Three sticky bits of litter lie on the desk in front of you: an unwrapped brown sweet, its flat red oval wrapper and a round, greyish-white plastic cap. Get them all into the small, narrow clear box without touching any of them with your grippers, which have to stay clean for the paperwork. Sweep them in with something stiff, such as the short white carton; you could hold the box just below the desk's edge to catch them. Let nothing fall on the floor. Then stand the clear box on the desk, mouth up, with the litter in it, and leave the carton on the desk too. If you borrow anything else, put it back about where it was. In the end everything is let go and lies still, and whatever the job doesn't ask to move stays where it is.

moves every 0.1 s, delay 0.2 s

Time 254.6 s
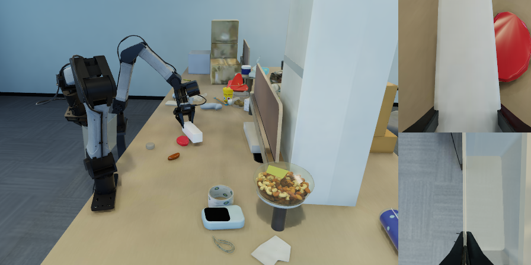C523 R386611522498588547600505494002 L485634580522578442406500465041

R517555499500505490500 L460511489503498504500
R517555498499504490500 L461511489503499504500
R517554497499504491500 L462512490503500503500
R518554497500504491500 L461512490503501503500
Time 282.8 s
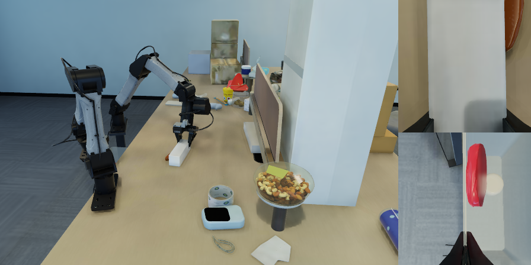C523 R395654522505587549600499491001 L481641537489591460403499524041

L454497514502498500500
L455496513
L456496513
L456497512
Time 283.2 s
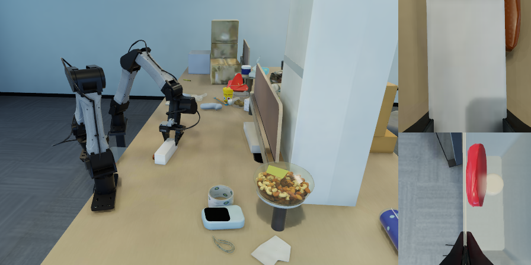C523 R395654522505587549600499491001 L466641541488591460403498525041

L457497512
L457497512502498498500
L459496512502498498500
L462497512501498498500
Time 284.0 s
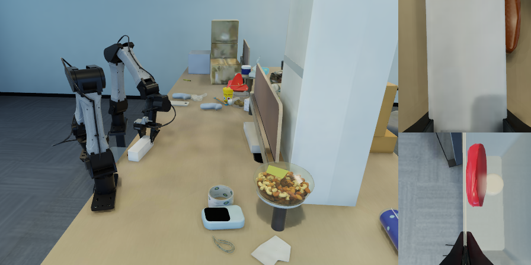C523 R395654522505587549600499491001 L439640547487592462403497526041

L474498508500497498500
L474499509500497498500
L477499509500497498500
L479500508501497498500
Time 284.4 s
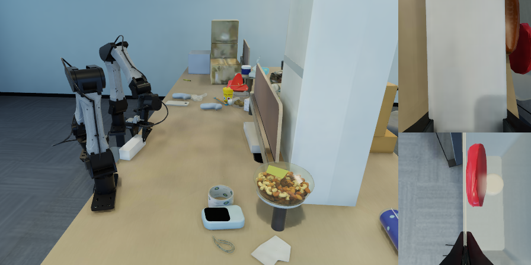C523 R395654522505587549600499491001 L429640549487591462403497526041

L490497505501497498500
L500494503500497498500
L514491502500497498500
L522489501500497498500
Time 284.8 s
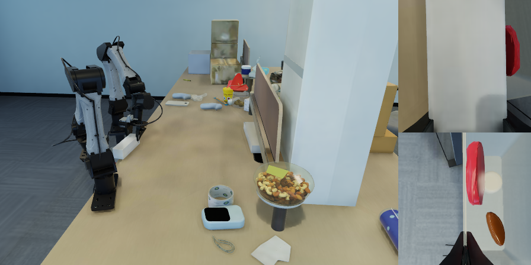C523 R395654522505587549600499491001 L423639551487592462403497526041

L529487496498498497500
L530481495498500497500
L529474496499501497500
L522478495498502497500
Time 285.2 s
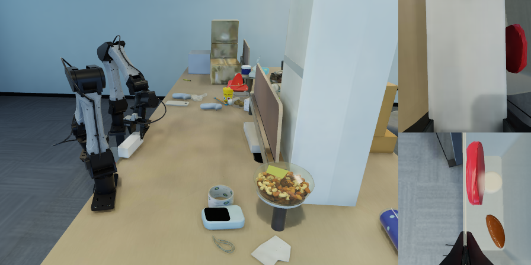C523 R395654522505587549600499491001 L429637551488592463403496522041

L514486494497502496500
L505495498498502498500
L502497499
L502497499
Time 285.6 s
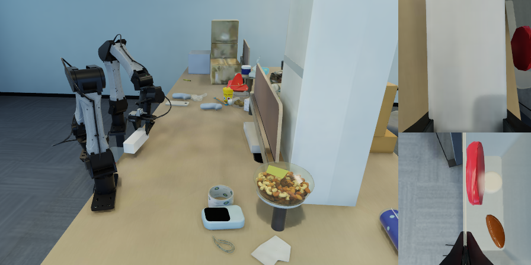C523 R395654522505587549600499491001 L434632550489592463403498523041

L502496499
L503496499
L503496499
L502497499
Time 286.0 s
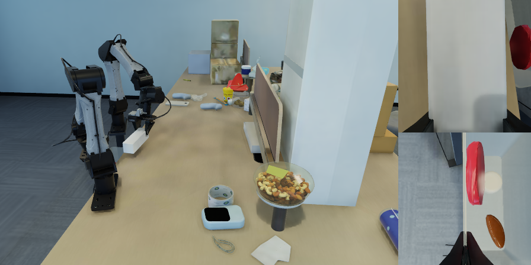C523 R395654522505587549600499491001 L434632550489592463403498524041

L501498499
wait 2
R493493501 L508499503499499500500
R485485502 L516500506500498500500
R479472505 L522501509
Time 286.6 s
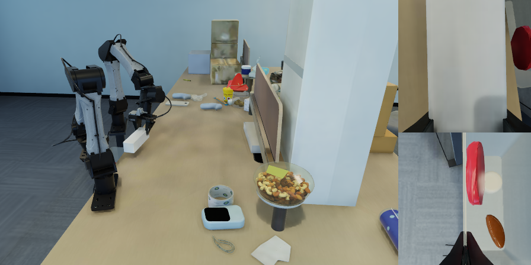C523 R395654522505587548600499491001 L435631550489592462403499524041

R473460511504502502500 L523504509500499500500
R474448516507502505500 L523505510500499500500
R476443518509502508500 L522504509
R476441517509501510500 L522504509500500501500
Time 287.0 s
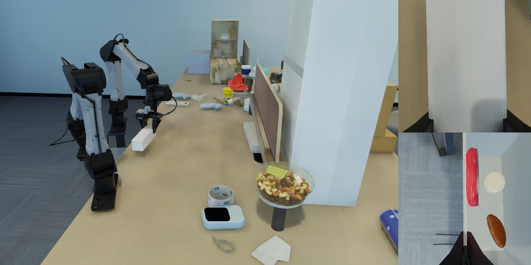C523 R395650518513590541599489491002 L443631553492592461402500520041

R476441515507500510500 L522504509500500501500
R477442514506499509500 L522505509500500501500
R477441513506499509500 L522505509500500501500
R477441512507499510500 L522505509500500500500
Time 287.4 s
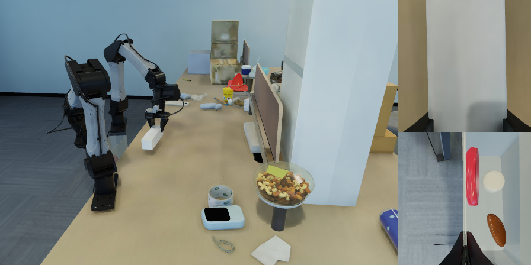C523 R395636520515589542599488489002 L452631556493592460402500517041

R478440512507499510500 L522505509501499501500
R480441510507499510500 L521505509
R482441510506499510500 L522505509500499501500
R492451508506499510500 L522505509
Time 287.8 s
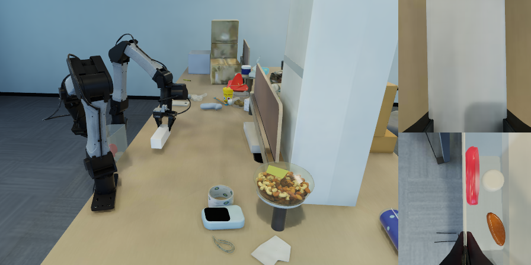C523 R394622521516589542599488489001 L460631559494592460401500515041

R501460507506498510500 L522505509500499501500
R513472505505498510500 L522506508
R517479504505496510500 L521506509500499501500
R518487501504494510500 L521507509
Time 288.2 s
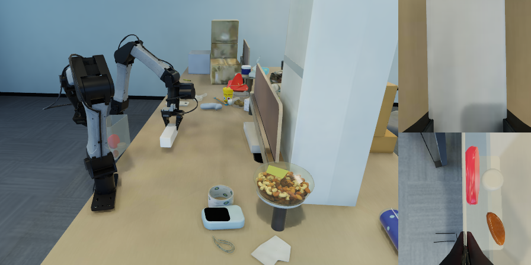C523 R399612521517589543598488486002 L469632562495592460401500513041

R518495498502493509500 L521507509500499502500
R518497498501492509500 L517510507
R517497500502491510500 L513513505500499502500
R516496501503490510500 L506516503
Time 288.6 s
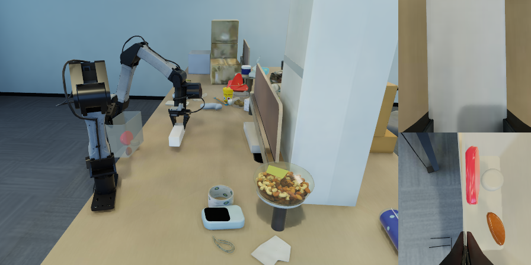C523 R413610521519588544598488482002 L477632566496592460401501511041

R515495502503489510500 L502518501
R513497504504489510500 L500517500
R511498506505488510500 L498517500
R500503508506488510500 L496517500
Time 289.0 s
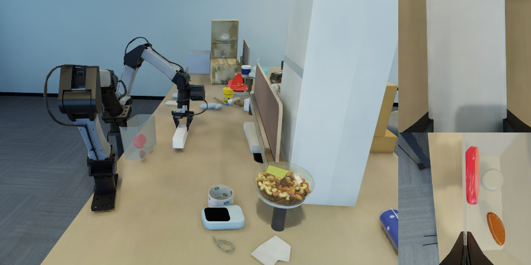C523 R428611518519589541597488480002 L480635567496592460400500510041

R490506510507488509500 L494518501
R482504511507489509500 L492517502501500504500
R480504509505491510500 L491515502501500504500
R479504508504493510500 L490514502501500504500
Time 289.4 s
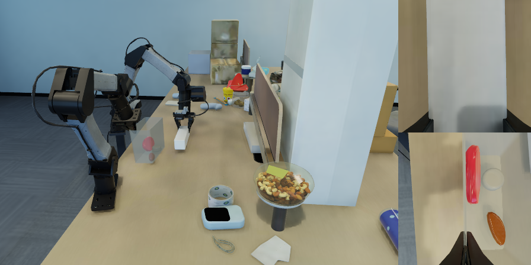C523 R435615518518589543598488483002 L482636566498591460401502510041

R479505507504493510500 L490514502501500504500
R479504506503493510533 L490514502501500504536
R478503505502494510532 L490514502501500504536
R479499507503494511517 L491512502501500504518
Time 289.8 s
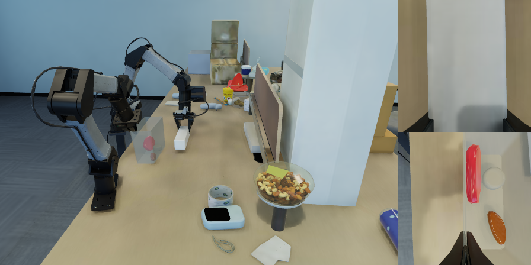C523 R436616519518588544598488485009 L481637566498591460401502510050

R479498508504494511500 L494509502
R479497508504494511500 L497506502
R479497509504495510500 L499503501
R481485508504495509500 L500489501
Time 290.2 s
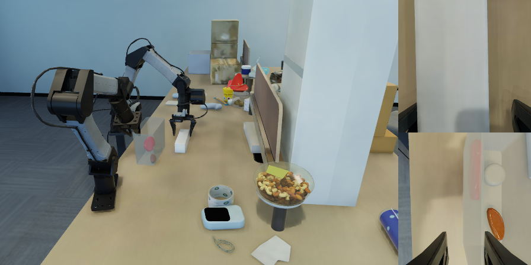C523 R435617518517588544598488486033 L479640566495591460401498510076

R485473507503496508500 L500477501
R488448508504497506500 L502453500
R490427514507498505500 L510430499499500495500
R492442515508498504500 L515438497499500491500
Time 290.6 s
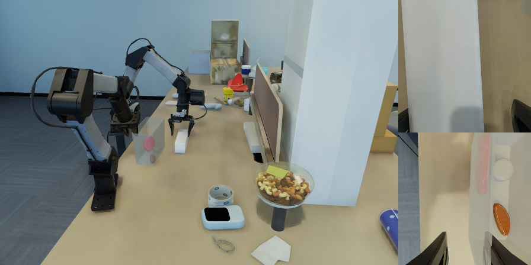C523 R433615516512590541599492488033 L476639567489591461401493510076

R491467513507498504500 L516456497498500489500
R490488507503498505500 L508476499499500493500
R490491506503498505500 L504484500500500496500
R491489507504498505500 L504484500500500496500
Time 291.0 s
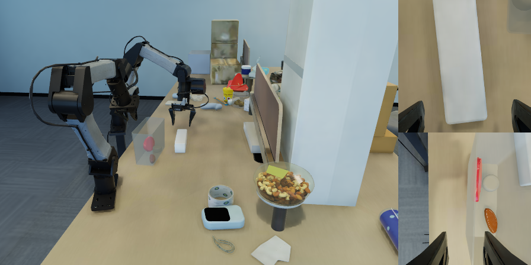C523 R433601518512589544599492488033 L479626567492591460401495510076

R491489507504498505500 L505484500500500496500
R492491506504498504500 L506485500500500495500
R494495503502499502500 L505488500500500496500
R497497502 L502493501
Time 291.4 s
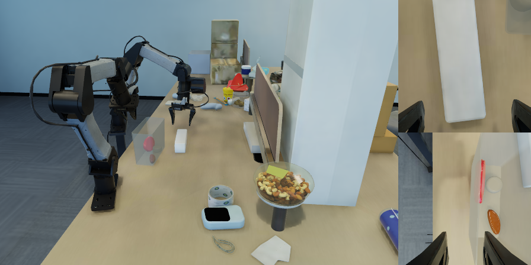C523 R432600519510588546599495489033 L479625567492591460401496510076

R500497501 L501498501
hold
hold
hold
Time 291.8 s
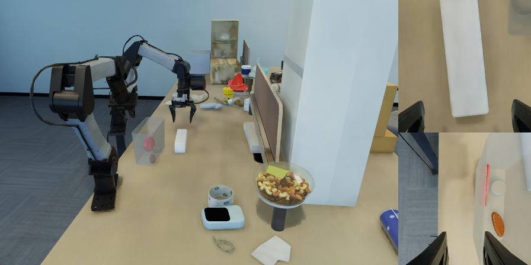C523 R431598520508588547599497489033 L480622567495592460401499510076

hold
hold
hold
hold
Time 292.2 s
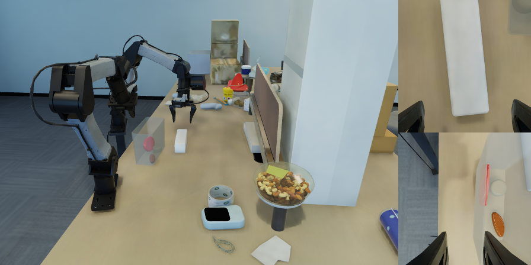C523 R431598520508588547599497490033 L480622567495592460401499510076

hold
hold
hold
hold
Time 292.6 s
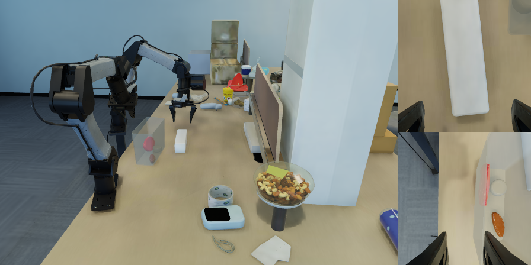C523 R431598520508588547599497490033 L480622567495592460401499510076

hold
hold
hold
hold
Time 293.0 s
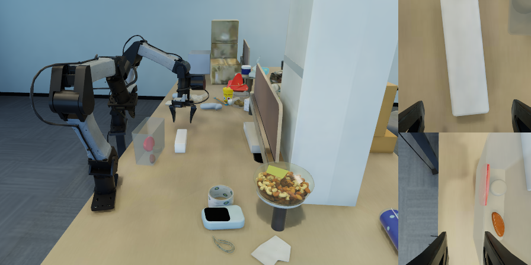C523 R431598520508588547599497490033 L480622567495592460401499510076

done
